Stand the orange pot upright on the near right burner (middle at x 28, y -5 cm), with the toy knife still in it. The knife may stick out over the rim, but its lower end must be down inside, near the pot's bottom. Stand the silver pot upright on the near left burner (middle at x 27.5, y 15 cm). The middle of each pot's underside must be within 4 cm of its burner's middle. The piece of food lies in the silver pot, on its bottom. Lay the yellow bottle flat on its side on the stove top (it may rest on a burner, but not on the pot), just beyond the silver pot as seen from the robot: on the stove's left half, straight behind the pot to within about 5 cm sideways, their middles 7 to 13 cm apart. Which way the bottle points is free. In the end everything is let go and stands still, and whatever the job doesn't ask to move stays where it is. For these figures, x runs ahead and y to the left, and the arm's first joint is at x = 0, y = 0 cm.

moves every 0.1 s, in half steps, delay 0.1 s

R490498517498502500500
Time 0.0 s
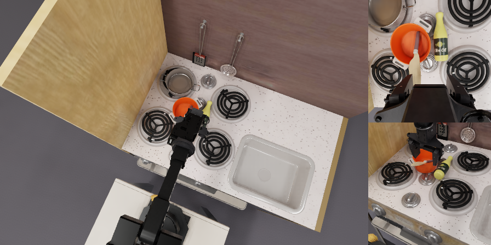C575 R504672291498599514410492542056

R479498534496508500500
R467500551490506497479
R458508560484506496479
R456512562482504496488
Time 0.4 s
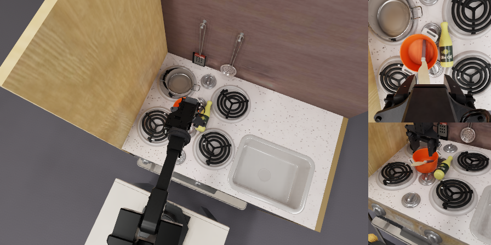C575 R501670299501599513411495546042

R468512541488502499500
R473518534490504499493
R477520534488508497493
R475520534488504497500
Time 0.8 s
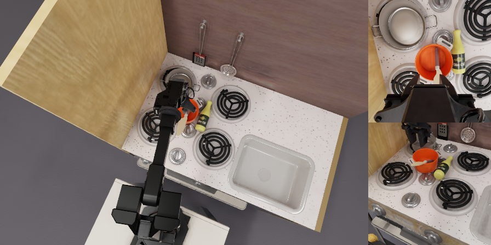C575 R496670307504600505412501548031

R475522528490504499500
R480518522492504499500
R487516515494504499500
R489520509496504500500
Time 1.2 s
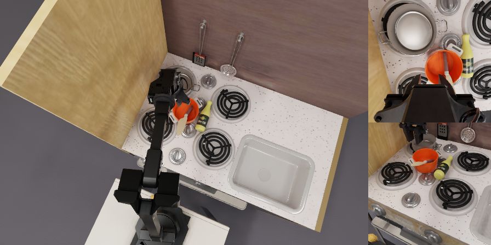C575 R492672313505600501413504548029

R493522505
R494524503
R493524505
R493524505496504502500
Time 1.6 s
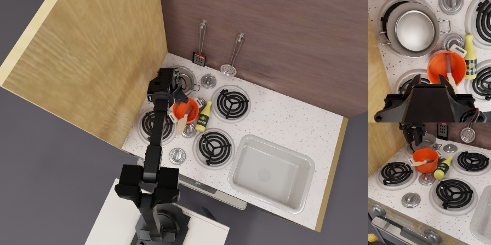C575 R491675313506600498413506548029

R496520504
R496514502
R496510502
R496508502
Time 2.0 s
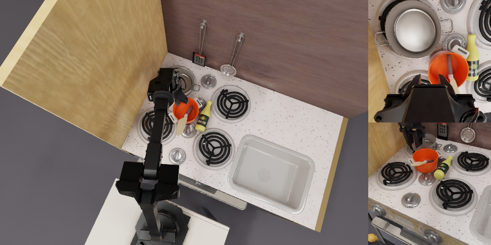C575 R491676314506600497413506548029

R496508502
R496506502
R496504502
hold
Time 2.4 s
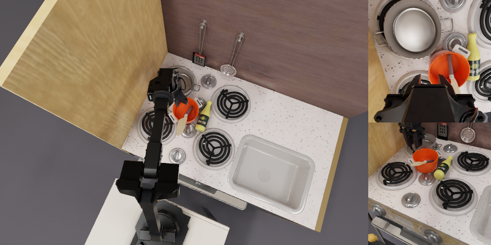C575 R491677314506600496413507550029

hold
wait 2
R504514498
R507530495
R509544489
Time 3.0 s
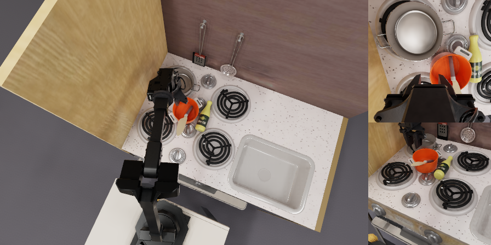C575 R491679315506600499413505550029

R511554487
R511544491
R509532493
R509516495498502500472
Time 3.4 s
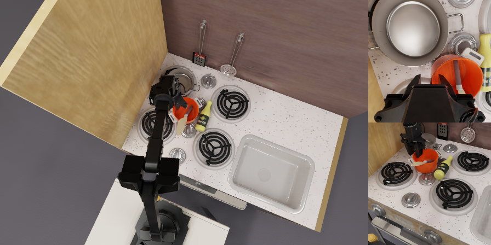C575 R491687314505600498413506549029

R509508493498502500472
R509502495498502498486
R505504494498502500495
R505506494498502502495
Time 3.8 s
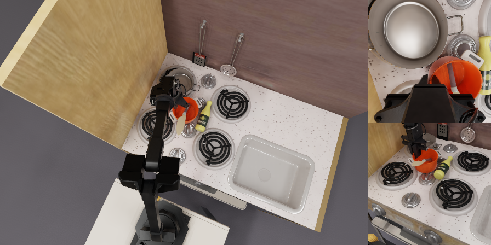C575 R492687314507600498413507548005

R505504494498502502495
R505484494
R504462496
R504448498
R502440500
R504454504
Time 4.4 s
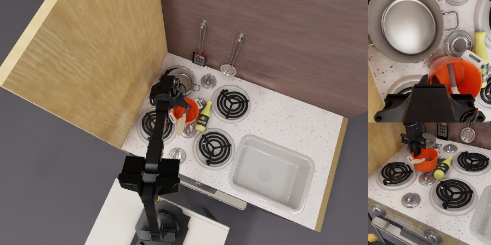C575 R492684312507600495413508549005

R503474506
R504486502
R504488502
R502490502
R502490502
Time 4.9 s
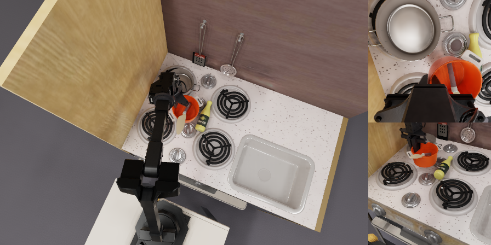C575 R492681313507600496413508549005

R502490500
R502492500
R500496502
hold
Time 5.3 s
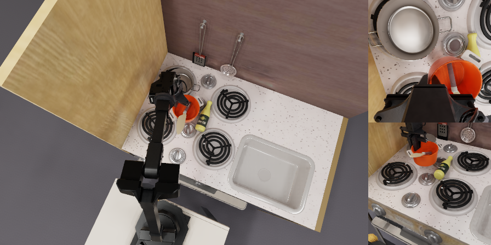C575 R492679313506600497413507550005

hold
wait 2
R505488494500502500495
R509474489500504500495
R529470473502514498495
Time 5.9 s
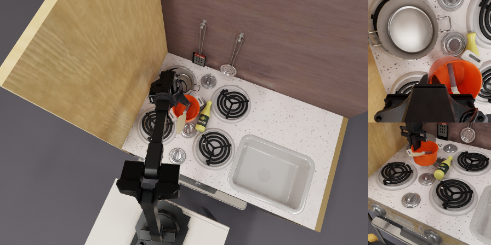C575 R493678312506600497414507550005

R544474456500526498495
R538486465500520498495
R540496464500520498495
R547504454500526498495
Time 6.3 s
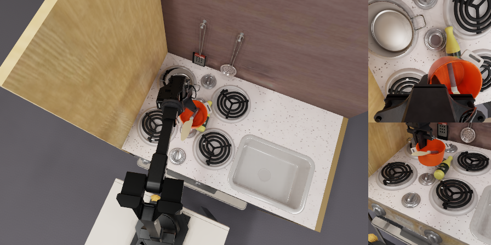C575 R499674306506600496421507560005

R544504456500524498495
R550508459502524498495
R551516453502528498495
R546516458500526498495
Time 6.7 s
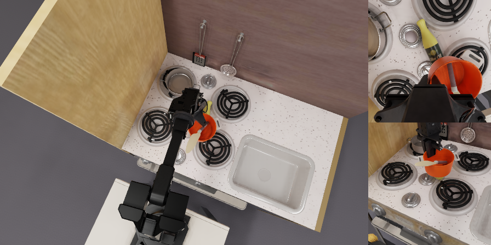C575 R507676297505600494432508573005

R542516462500522498495
R537518467500520496495
R533520469500518496495
R529518475500514498495
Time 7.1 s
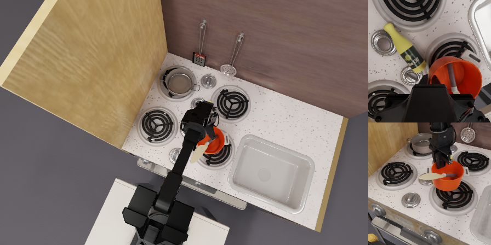C575 R514679290504600493444508583005

R519510486500508498495
R513512491
R511516491
R511518491500502498495
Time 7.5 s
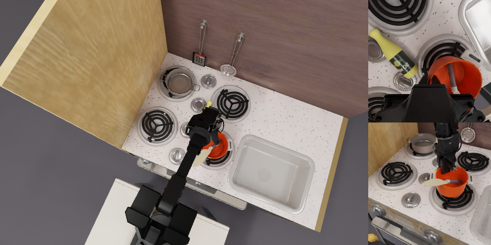C575 R517681288504600493449508586005

R511518491
R509514493
R507516495
R504520496
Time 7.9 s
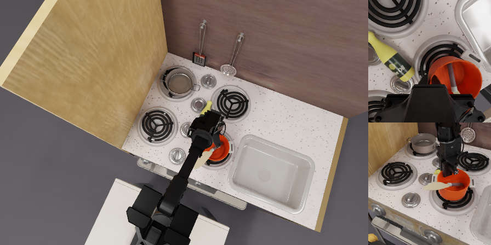C575 R519683287504600494450507587005

R502522496
R502516498498500498523
R502510498498500498523
R502506498498498498517
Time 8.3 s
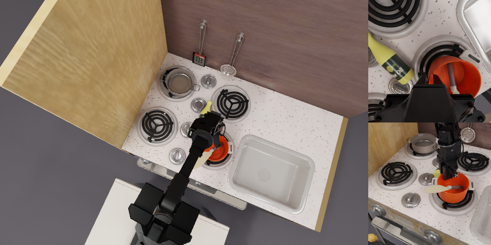C575 R519685287504600494451507587018

R502508498
R502508498
R504506498
R500506498
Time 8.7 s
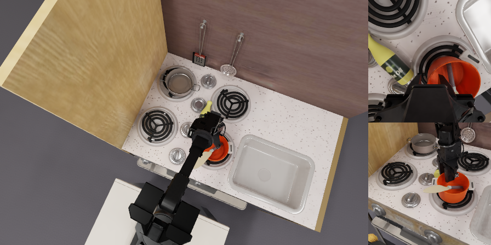C575 R519685287504600494450508586028

R500504498
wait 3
R498486502
R498470502
R490450521504504500500
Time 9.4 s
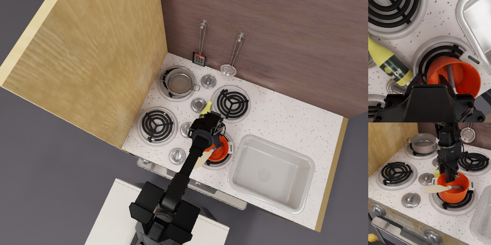C575 R519685286505600493450509586028

R482434536506506501500
R471440553508508501500
R460456562508508503500
R456468560508506505500
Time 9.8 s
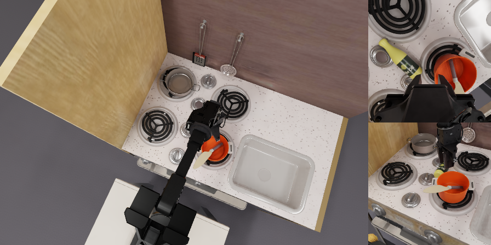C575 R517675293505600495456507590028

R456478562506506505500
R454488564504508504500
R452492564504506504500
R450500563503506506500
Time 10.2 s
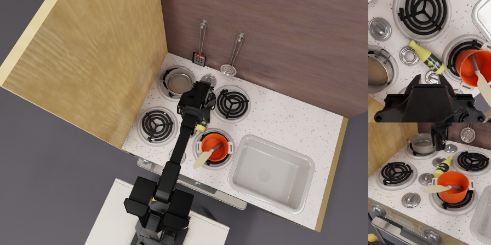C575 R511670305504600500463502593028

R449504565505508507500
R452508560504506504500
R464506535
R469512525500500504500
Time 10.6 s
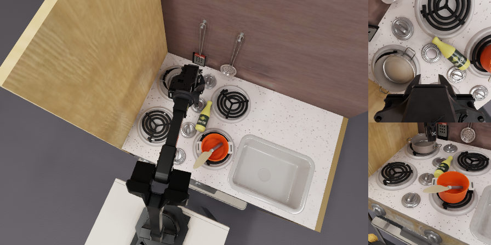C575 R505671317503600503469498595028

R473514528501504506500
R473516528
R474514524502502504500
R476510520
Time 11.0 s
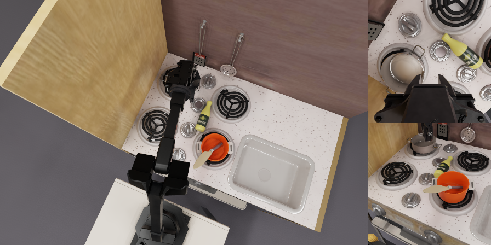C575 R502674321502600503471497596028

R479506514
R483508508
R487510507
R487510505
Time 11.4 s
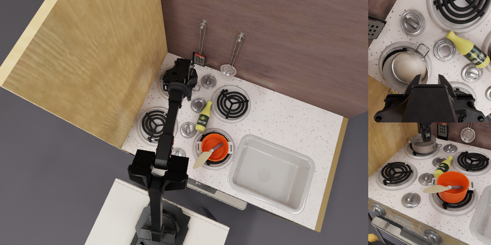C575 R500676323502600503472498596028

R485512507
R485512507
R485506505
R488502503
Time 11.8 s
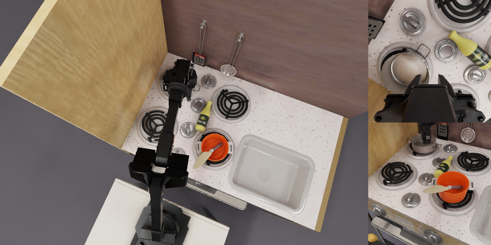C575 R500678323502600503472498596028

R487498505
R487498505
R488496503
R488498503
R490498501
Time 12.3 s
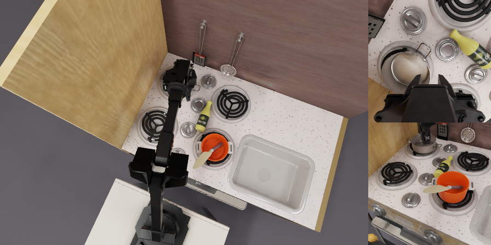C575 R500678324501600503472497596028

R496498502
hold
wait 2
R500514498
R500528496
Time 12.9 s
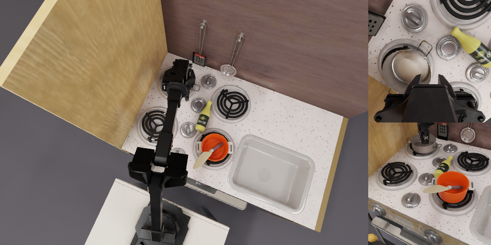C575 R499678324500600504472496596028

R500540496
R501552494
R500544496
R500532496
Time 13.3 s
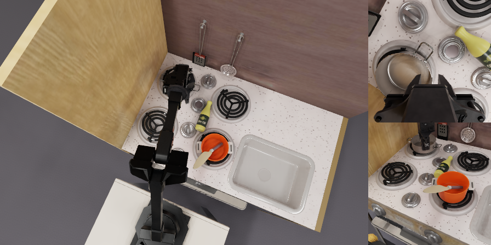C575 R499686324500600504472496596028

R500516498500502500472
R500508498498502500472
R500504500498500500486
R500506498498498500495
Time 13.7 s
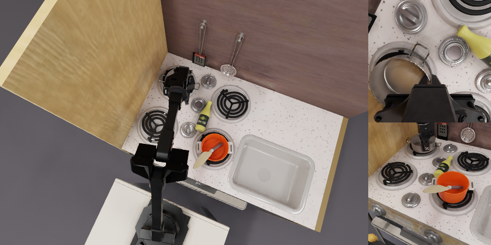C575 R499688325500600506474494596006

R500506496498498500495
R500504498498500500495
R500484498
R500464498
R500452498
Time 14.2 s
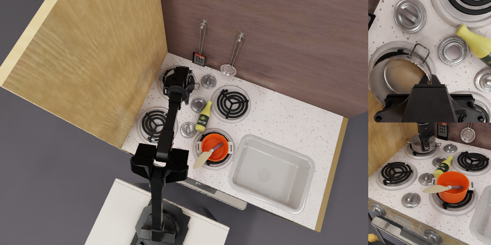C575 R499687324500600504474496596006

R500442502
R501452506506500499495
R501470506508500499495
R502484504
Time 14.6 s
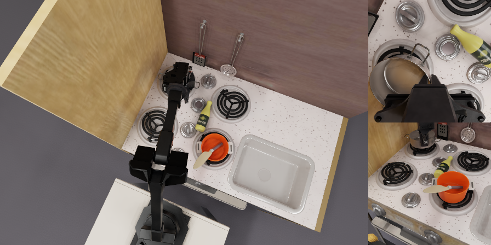C575 R499682323500600502474498597005

R502486502
R502486502
R502484502
R502488502
R502494502
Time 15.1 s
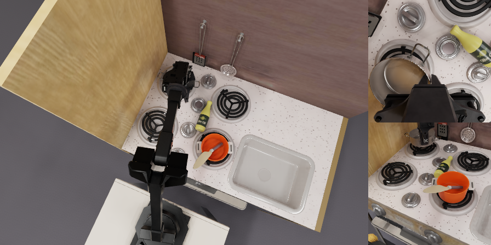C575 R499680324500600503474497596005

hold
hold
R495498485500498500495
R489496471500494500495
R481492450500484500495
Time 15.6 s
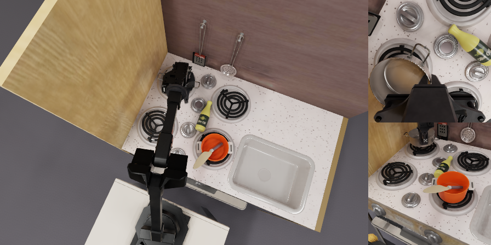C575 R498680321500600502473498596005

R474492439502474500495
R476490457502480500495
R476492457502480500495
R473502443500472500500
